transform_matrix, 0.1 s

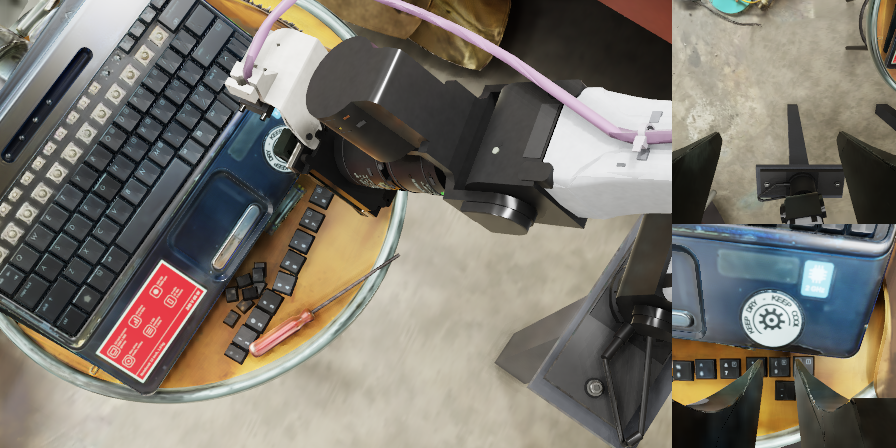R 285 -164 34, 66 12 -74, 18 -98 -1, 23. L 279 279 305, 47 0 -88, 0 -100 0, 87. Camera 150 4 757, 13 -18 -98, -81 -58 0
right matrix: 0.733 0.176 0.657 0.285 0.125 -0.984 0.124 -0.164 0.669 -0.009 -0.744 0.034; gripper: 0.023
left matrix: 0.881 0.002 0.473 0.279 0.002 -1.000 0.000 0.279 0.473 0.001 -0.881 0.305; gripper: 0.087

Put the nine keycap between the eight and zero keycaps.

right matrix: 0.738 0.174 0.652 0.280 0.122 -0.985 0.125 -0.161 0.663 -0.013 -0.748 0.042; gripper: 0.040
left matrix: 0.881 0.001 0.474 0.279 0.002 -1.000 0.000 0.279 0.474 0.001 -0.881 0.305
